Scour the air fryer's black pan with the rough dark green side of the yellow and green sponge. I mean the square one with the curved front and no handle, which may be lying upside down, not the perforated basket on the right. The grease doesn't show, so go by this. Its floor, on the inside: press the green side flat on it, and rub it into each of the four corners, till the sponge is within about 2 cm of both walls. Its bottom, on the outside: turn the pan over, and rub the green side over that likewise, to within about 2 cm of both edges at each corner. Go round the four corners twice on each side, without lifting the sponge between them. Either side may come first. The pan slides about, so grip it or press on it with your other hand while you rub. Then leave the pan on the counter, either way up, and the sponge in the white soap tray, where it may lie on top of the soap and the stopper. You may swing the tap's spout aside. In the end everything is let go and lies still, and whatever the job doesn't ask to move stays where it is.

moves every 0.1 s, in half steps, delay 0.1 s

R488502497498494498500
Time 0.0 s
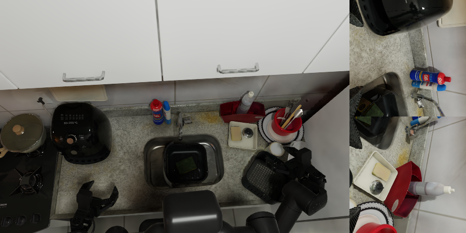C565 R615784342465559573591503542095e588773235 L426782307518558579597501477095e439742176

R476506495496490496500
R470508492494488494500e534484470
R471508490494486494500e544480467
R475512484491486491500
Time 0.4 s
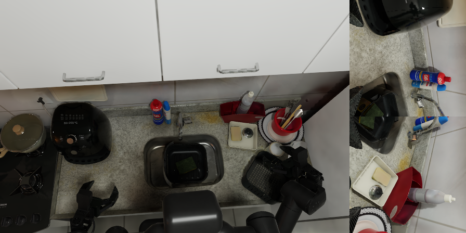C565 R610785341462561569588502547095e591772233 L426782307518558579597501477095e439742176

R483510491494492494500
R478506493496490496500
R474508492494488494500e531484484
R472508492494488494500e537480482
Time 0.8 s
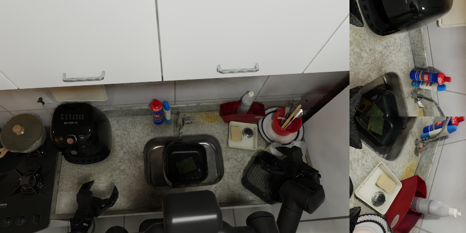C565 R606787340459565564585500553095e596769230 L426782307518558579597501477095e439742176

R473510488492486494500
R471510488492486494500
R478506493496490496500
R480506493496492496500
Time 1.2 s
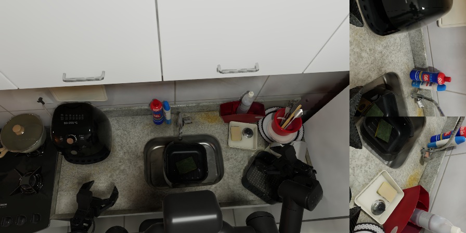C565 R600788338457569558580499560095e601766228 L426782307518558579597501477095e439742176

R476508493494490494500
R470508492494486494500
R471508490494486494500
R471508490494488494500
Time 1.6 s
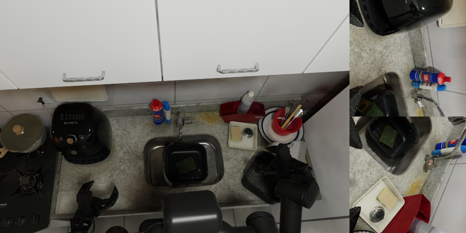C565 R596789337455572552575498566095e604765228 L426782307518558579597501477095e439742176

R478506493494492496500
R478506493494490496500e524486503
R476508493494488494500
R473508490494486494500
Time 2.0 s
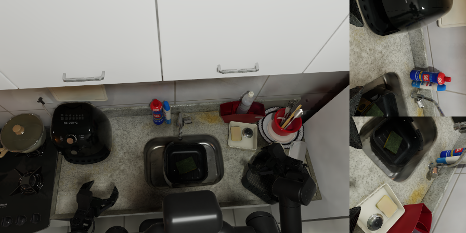C565 R591790336454576547570499571095e607763229 L426782307518558579597501477095e439742176

R471508490494486494500
R470508492494488494500
R480506495496492496500
R480504495496490496500
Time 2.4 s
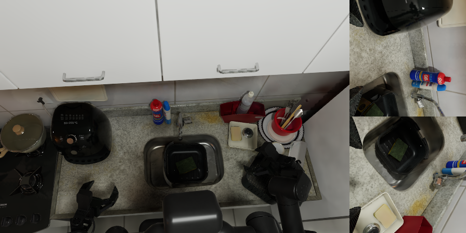C565 R585792334454579540564499577095e611761230 L426782307518558579597501477095e439742176

R476506495496488494500
R472508494496486494500
R472508494496488494500
R472508494494488494500e527482522
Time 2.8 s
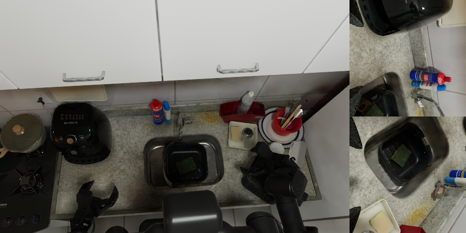C565 R581794333454582534558499582095e614759233 L426782307518558579597501477095e439742176

R478504497496490496500e523484517
R482506499498490494500
R478512499498488494500
R474514498498486494500
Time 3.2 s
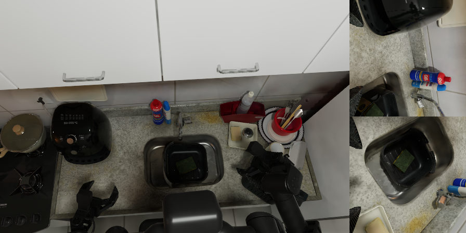C565 R576795332454584529551499586095e617757236 L426782307518558579597501477095e439742176

R476514501500486494500
R474514500500488494500
R482512499498490494500
R482512499498490496500
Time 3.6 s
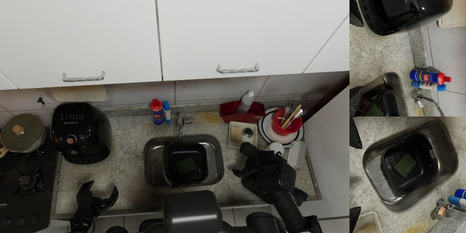C565 R571798331455586524544497590095e619756239 L426782307518558579597501477095e439742176

R482516503500490494500
R478518503500488494500
R476518501500486494500
R478518503502486494500
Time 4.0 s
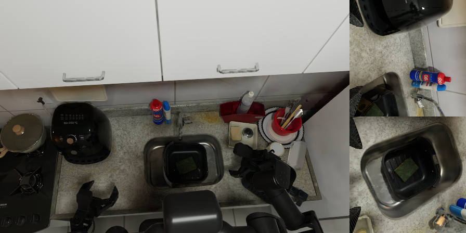C565 R567801331457588520536496593095e620755243 L426782307518558579597501477095e439742176

R480516503500488494500
R480516503500490494500
R478516503500488494500
R478518501500488494500
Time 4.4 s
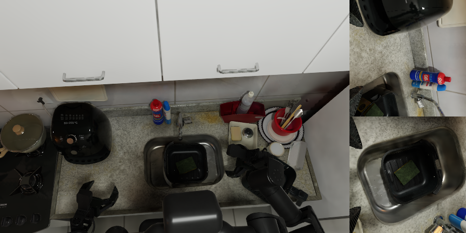C565 R562805332459589517528494596095e620755246 L426782307518558579597501477095e439742176

R478516503500488494500
R476516503502486494500
R480514503502488496500
R482516503500490496500
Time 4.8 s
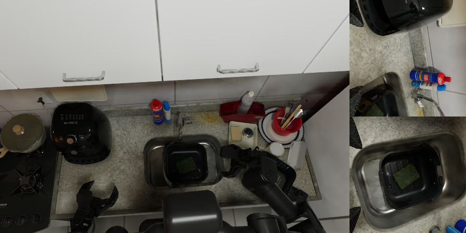C565 R558808332461591515520493598095e619755250 L426782307518558579597501477095e439742176

R480518505500488494500
R476518503500486494500
R476516503500488494500
R476516503500488494500
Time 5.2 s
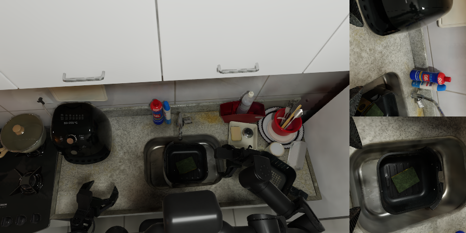C565 R554812332463592512511492599095e618756254 L426782307518558579597501477095e439742176

R478514503500488496500
R478514503500488496500
R478516503502488494500
R474518502500488494500
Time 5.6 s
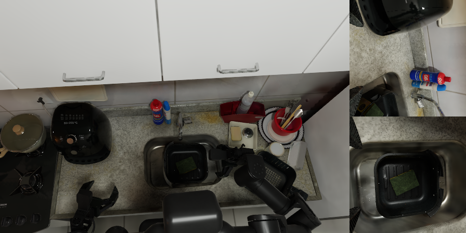C565 R550815332466594509503491600095e617756258 L426782307518558579597501477095e439742176

R474518502500488496500
R472516504500486496500
R478514503500488496500
R478516503502490496500
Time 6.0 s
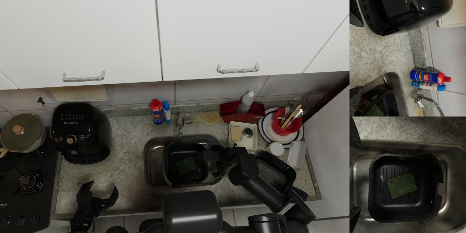C565 R545818332469595506494491599095e614757262 L426782307518558579597501477095e439742176

R478518505502490494500
R476520503500488494500
R476520505500488496500
R478520507500490496500
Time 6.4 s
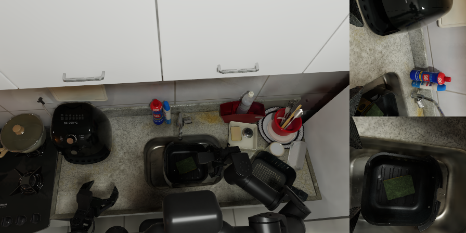C565 R541822333472596505486491599095e611759265 L426782307518558579597501477095e439742176

R480518505500490496500
R482518507500492496500
R485522511500494496500
R485524511500494498500
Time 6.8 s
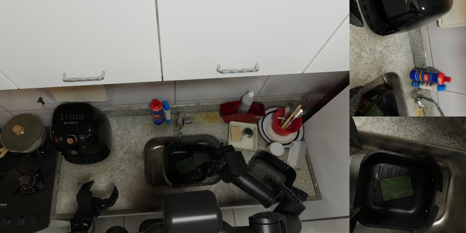C565 R537826334474597503480491598095e608760268 L426782307518558579597501477095e439742176

R485524511502494498500
R485526511502494496500
R485526511500492496500
R487520509500494498500
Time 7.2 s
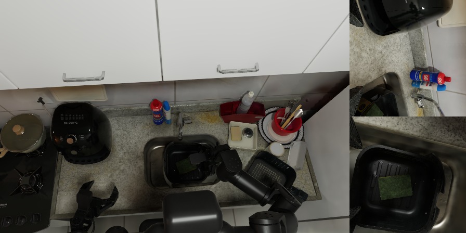C565 R535831336476597503475491597095e605761270 L426782307518558579597501477095e439742176

R489520511500496498500
R489524511500496498500
R491526513502496496500
R491526513
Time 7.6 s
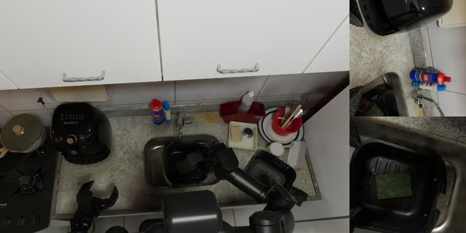C565 R533836338478598503472491596095e602762273 L426782307518558579597501477095e439742176

R489526513500496498500
R489526513500496498500
R491524513500496498500
R491520509
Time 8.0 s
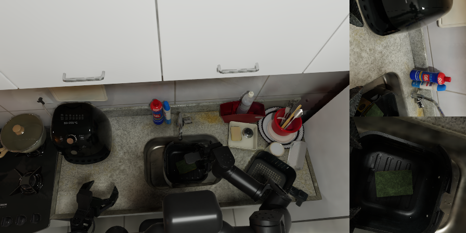C565 R532841341480598503470491595095e598762275 L426782307518558579597501477095e439742176

R493518510500496498500
R491516509
R491516509502498498500
R492514507
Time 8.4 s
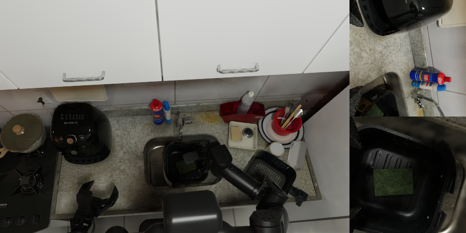C565 R531845343481598503468491594095e596763277 L426782307518558579597501477095e439742176

R492514505500496498500
R496512508
R496510508
R496510506
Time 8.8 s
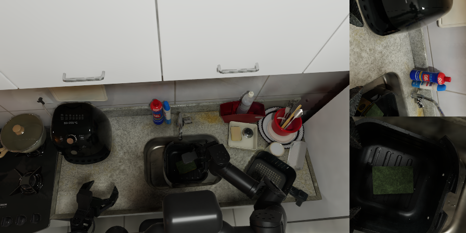C565 R530848344482598503466491594095e594763278 L426782307518558579597501477095e439742176

R494510504500498498500
R494508504
R494508504
R496508506
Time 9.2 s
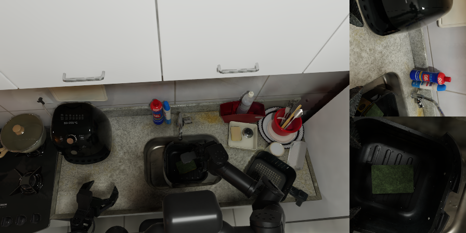C565 R529849345483598503466491594095e592763279 L426782307518558579597501477095e439742176

R496508504500498500500
R496508504
R496508504500498500500
R496508504
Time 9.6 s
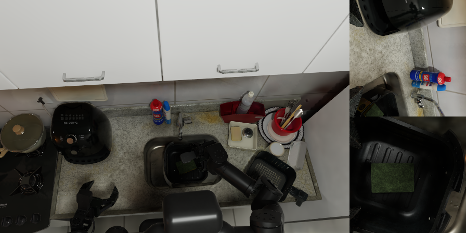C565 R529851346483599503465491593095e591763279 L426782307518558579597501477095e439742176

R494508504500498498500
R494508504
R494506504
R498502502
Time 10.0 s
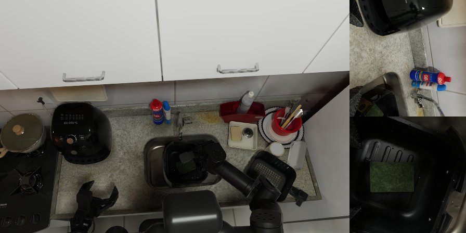C565 R528853347484599503464492593095e589763280 L426782307518558579597501477095e439742176

hold
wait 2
R494512500
R492524500496498502500
R490530497494498502500
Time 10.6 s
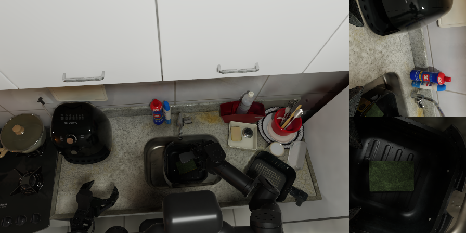C565 R528854347484599502464492593095e588763281 L426782307518558579597501477095e439742176

R492526504494500500500
R490524501
R490518501496500502500
R492520498
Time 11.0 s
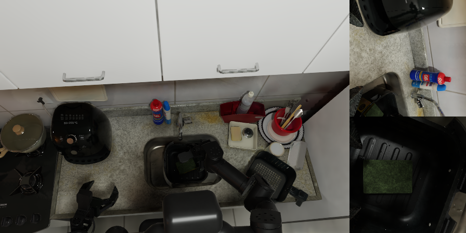C565 R526860347483599499463495593095e584764283 L426782307518558579597501477095e439742176

R496518502
R494518500
R494516500498500500500
R494516498
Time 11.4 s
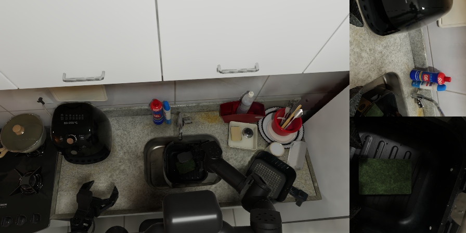C565 R526863347483599498463496593095e581764284 L426782307518558579597501477095e439742176

R494514500
R494512500498500500500e493492514
R496510500e495492514
R502506504
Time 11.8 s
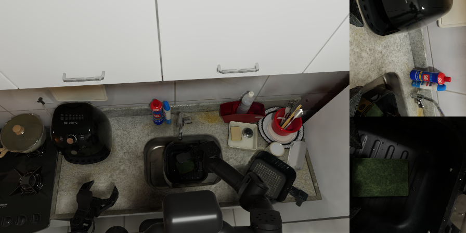C565 R524866346483598496463497593095e579763285 L426782307518558579597501477095e439742176

R500508502
R496510498
R498510498
R498508498
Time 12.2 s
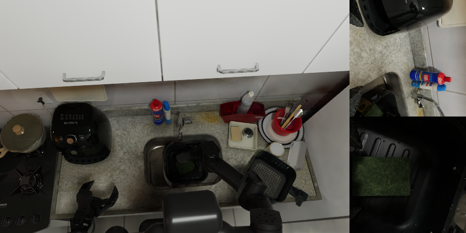C565 R524868346483599497463497593095e578763286 L426782307518558579597501477095e439742176

R496508500
R496510500
R496510500
R498510500
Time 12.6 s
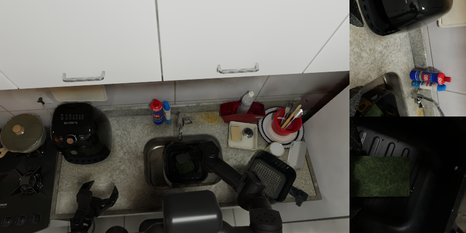C565 R524870346483599497463497593095e577763286 L426782307518558579597501477095e439742176

R496508500e495492512
R496506500e499492512
R506502502500500498460
R508500502500502500460
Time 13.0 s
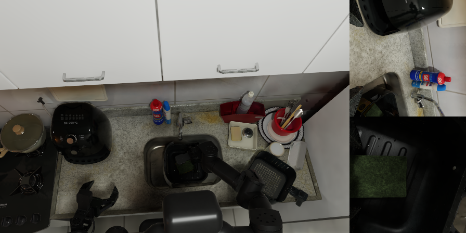C565 R523871346483598496463497593093e576762288 L426782307518558579597501477095e439742176

R506502500500500500464
R504502500500500500477
R502502500498500500491
R502500500498500500491
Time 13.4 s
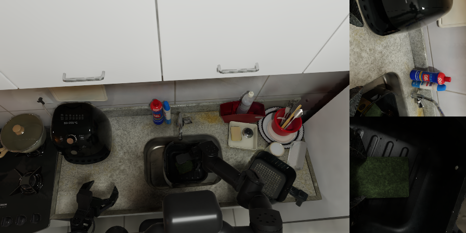C565 R523871346483598496463497593065e576762288 L426782307518558579597501477095e439742176

R502500500500500500491
hold
hold
hold
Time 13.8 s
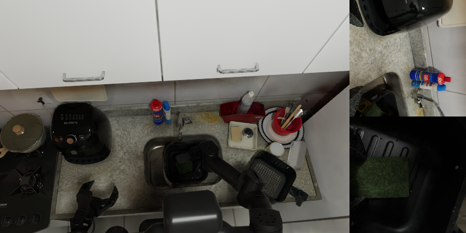C565 R523871346482598496463497593065e576762288 L426782307518558579597501477095e439742176

hold
R500502500500500500516
R500502500500500500516
R500500498500500500512
R496498500500500500506
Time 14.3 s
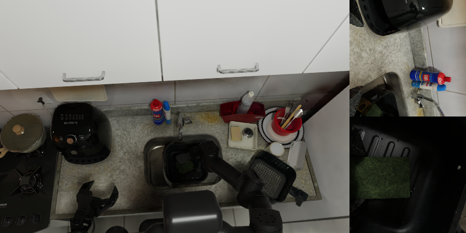C565 R524871346483598496463497593076e576762288 L426782307518558579597501477095e439742176

hold
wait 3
R500502502
R500506500
R498510500
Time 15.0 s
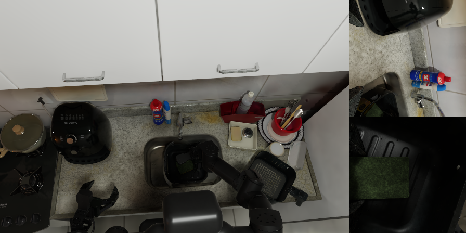C565 R524872346483598496464497593079e576762288 L426782307518558579597501477095e439742176

R498510500
R498506500
R498502500500500500475
R496500500500500500475
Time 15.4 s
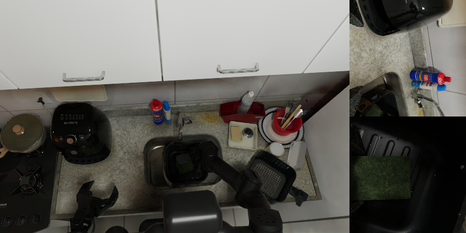C565 R524873346483599496464497593077e574762288 L426782307518558579597501477095e439742176

R498500500500500500480
R498502498500500502490
R498502498500500502490
R500500498500500500490
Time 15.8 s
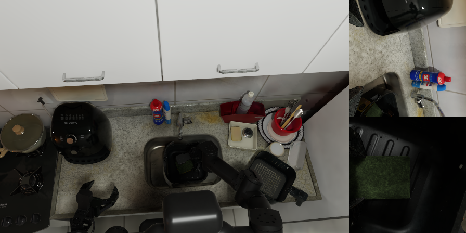C565 R524873347483598496463497593065e574762288 L426782307518558579597501477095e439742176

hold
hold
hold
hold
